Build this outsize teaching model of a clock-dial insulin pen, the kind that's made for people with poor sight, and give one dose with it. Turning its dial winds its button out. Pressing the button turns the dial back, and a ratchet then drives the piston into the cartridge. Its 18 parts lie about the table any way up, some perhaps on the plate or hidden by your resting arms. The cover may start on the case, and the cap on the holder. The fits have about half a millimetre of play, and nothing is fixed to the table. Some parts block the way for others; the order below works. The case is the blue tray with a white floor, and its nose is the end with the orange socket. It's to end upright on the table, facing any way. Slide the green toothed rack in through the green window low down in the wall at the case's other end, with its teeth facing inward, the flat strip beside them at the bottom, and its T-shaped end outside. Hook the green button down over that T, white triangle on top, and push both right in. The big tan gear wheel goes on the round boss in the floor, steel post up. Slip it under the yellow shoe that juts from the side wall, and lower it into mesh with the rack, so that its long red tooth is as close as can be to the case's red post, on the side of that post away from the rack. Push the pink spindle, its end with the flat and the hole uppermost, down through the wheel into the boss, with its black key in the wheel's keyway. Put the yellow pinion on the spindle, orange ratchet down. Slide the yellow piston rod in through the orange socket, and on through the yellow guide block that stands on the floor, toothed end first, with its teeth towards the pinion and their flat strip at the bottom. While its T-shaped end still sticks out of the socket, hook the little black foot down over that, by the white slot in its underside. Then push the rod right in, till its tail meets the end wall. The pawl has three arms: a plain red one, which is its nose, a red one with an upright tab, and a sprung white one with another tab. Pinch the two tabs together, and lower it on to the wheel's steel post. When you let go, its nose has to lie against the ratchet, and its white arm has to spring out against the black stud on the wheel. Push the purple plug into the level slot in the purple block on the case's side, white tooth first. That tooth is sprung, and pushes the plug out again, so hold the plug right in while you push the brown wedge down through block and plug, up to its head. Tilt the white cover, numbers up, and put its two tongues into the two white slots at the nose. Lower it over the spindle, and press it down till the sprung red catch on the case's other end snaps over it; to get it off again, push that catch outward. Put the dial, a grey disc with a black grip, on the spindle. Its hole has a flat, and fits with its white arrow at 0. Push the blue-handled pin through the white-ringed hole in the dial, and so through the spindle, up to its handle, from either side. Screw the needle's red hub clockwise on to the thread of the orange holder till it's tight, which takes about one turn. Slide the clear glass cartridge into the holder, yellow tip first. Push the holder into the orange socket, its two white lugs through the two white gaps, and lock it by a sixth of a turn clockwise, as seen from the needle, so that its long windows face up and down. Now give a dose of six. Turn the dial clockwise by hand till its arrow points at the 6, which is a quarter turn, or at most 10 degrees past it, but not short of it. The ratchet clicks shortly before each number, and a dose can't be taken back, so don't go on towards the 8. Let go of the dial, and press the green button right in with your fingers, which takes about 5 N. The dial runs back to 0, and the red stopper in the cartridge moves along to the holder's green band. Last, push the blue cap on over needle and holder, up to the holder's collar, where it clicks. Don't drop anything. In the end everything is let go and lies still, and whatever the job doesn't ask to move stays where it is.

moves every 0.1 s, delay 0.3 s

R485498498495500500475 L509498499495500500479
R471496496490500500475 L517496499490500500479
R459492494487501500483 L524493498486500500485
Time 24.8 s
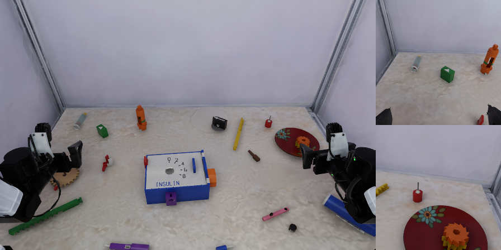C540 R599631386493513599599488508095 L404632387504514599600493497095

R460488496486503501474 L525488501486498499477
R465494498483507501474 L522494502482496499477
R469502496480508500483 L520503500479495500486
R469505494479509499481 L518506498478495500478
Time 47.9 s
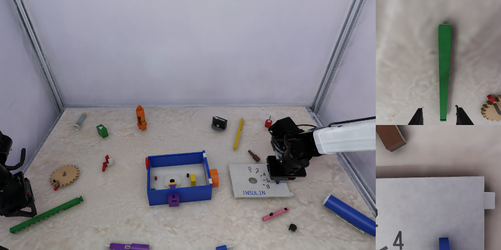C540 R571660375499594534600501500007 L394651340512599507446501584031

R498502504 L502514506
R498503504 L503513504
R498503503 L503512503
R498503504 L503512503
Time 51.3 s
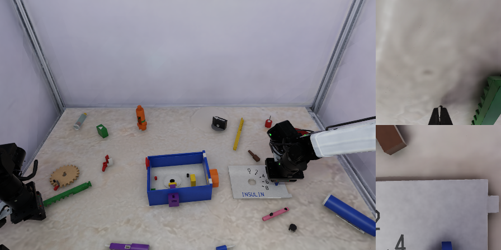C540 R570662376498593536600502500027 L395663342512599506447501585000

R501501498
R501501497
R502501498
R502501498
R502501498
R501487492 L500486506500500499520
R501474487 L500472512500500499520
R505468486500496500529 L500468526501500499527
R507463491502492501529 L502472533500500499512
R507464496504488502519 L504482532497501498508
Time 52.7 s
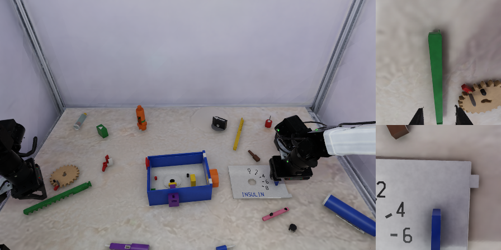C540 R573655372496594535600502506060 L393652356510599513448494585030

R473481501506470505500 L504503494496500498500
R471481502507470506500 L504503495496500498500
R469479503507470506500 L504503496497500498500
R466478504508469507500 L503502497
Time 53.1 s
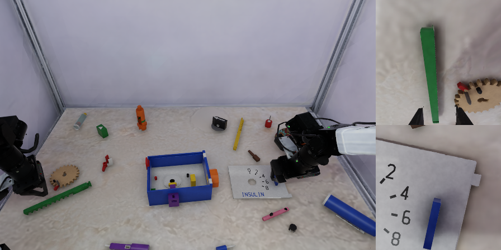C540 R574652371488594533596503526080 L393651357511599511447496585030

R465476506509469507500 L502501499
R464475508509469508500
R463473510509470508500
R462473511509470509500
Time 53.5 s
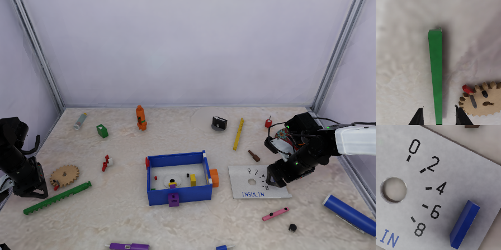C540 R568652368477593529587505550080 L394652356511599508447499585030

R462475509508470508500
R463477506507469508500
R463477505507469508500
R463476505507469508500
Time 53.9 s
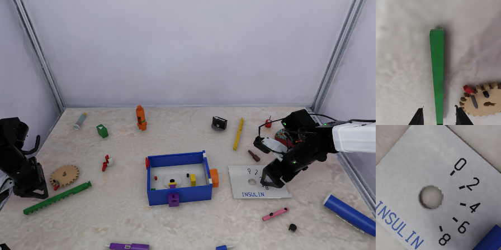C540 R561650369466591525571507570080 L394652356512599508447499585030

R462477504507470508500
R461477504507469509500
R459478503507469509500
R457478502507470509500
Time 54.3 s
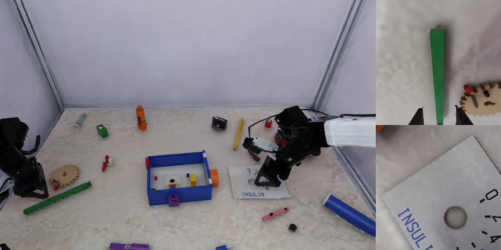C540 R554648369458589517550507586080 L394652356512599508447500585030

R454479501506470509500
R454480500506472509500
R461481501505477508500
R466482501504482508500
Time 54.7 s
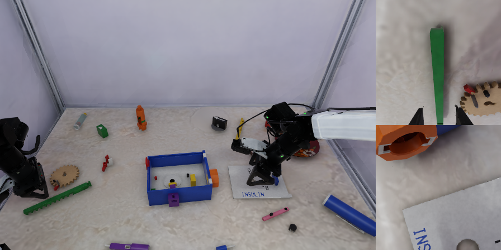C540 R545647369451587508526506596080 L394652356512599508447500585030

R470482501503485507500
R471482502503488507500
R473482502503489507500
R475483502503491507500
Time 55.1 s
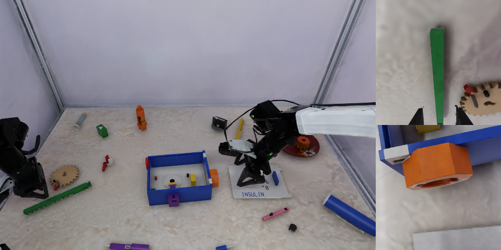C540 R536646368448585500506504600080 L394652356512599508447500585030

R477482503503492507500
R477483503503492507500
R477482503502492507500
R478482503502492507500
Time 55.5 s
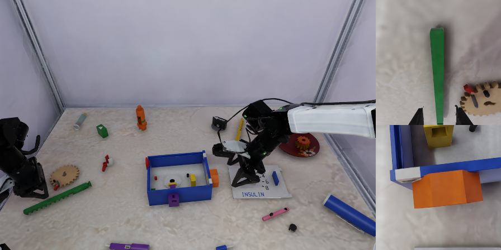C540 R532646368447585496498503600080 L394652356512599508447500585030

R481482503502494506500
R484482503502495506500
R486483502502496506500
R486482503502497506500
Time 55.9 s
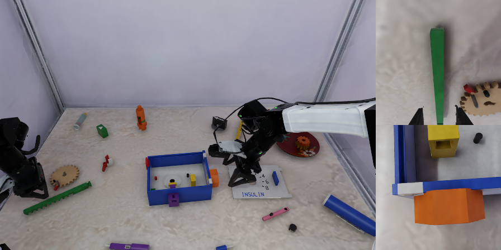C540 R529646368447585494493502600080 L394652356512599508447500585030

R487483503502497506500
R487483503502497506500
R488484503502497506500
R492489502501498504500
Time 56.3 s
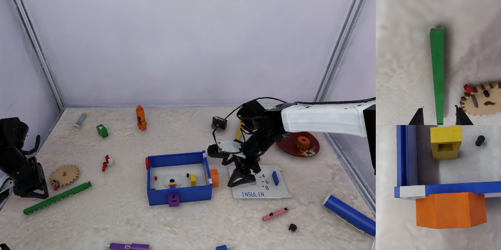C540 R528646368447584494492502600080 L394652356512599508447500585030

R496495500
hold
hold
hold
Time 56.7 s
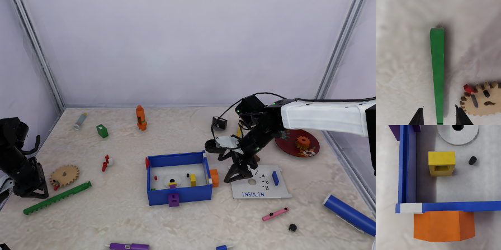C540 R525642369443582494490500599080 L394652356512599508447500585030

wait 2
R497507502 L502508501
R493513502 L503516502
R493513503 L503516501
R491514503 L504520499
R492512504 L504521496
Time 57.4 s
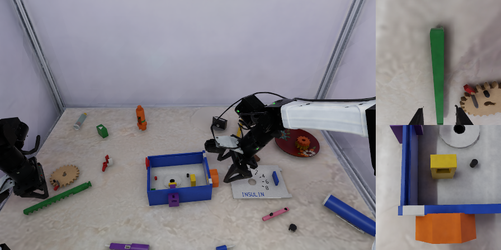C540 R525643368443582493489501599080 L394652356512599508447499585030

R492511504 L504522495
R494510503 L503518494
R496511503 L502515494
R497512502500503499500 L502513494
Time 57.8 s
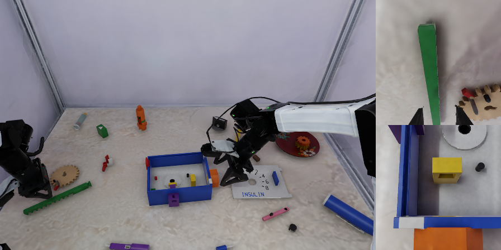C540 R522646368443582492487501599080 L395656358512599509448498585030

R497514502500503499500 L503514493
R496515501500503499500 L503514492497499500500
R497515501500503498500 L503513491497499500500
R499514501500503498500 L502511491497499500500
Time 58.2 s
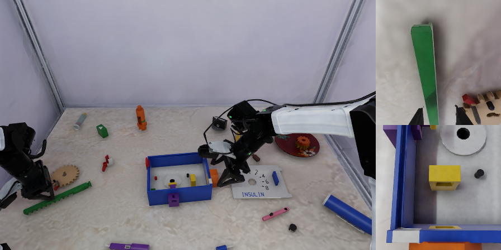C540 R520647368442581493487500599080 L395659359512599510448498585030

R502513500499503498500 L502510490497499500500
R503512501500503498500 L502509490497499500500
R503511501500503498500 L502509490497499500500
R503511500500503498500 L502508489497499500500
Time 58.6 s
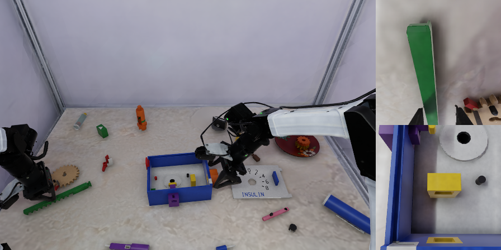C540 R518649368442581493487500599080 L395660359512599510448498585030

R503511500500503498500 L502508489497499500500
R504511500500502498500 L502508490497500500500
R504509500500502498500 L502508490497500500500
R503506501500502498495 L502508491496500500495
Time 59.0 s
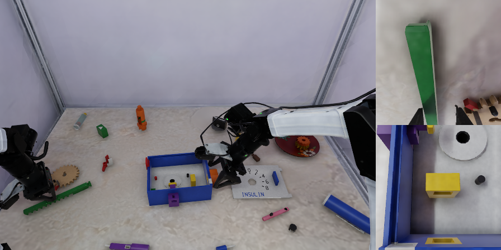C540 R518649368441581493488500599080 L395660359512599510447497585030

R503503501500501498495 L501508491496500500495
R502501501500501499494 L502508491497500500494
R501501500500500499494 L501507492497500500494
R501500499499500499494 L501507492497500500495
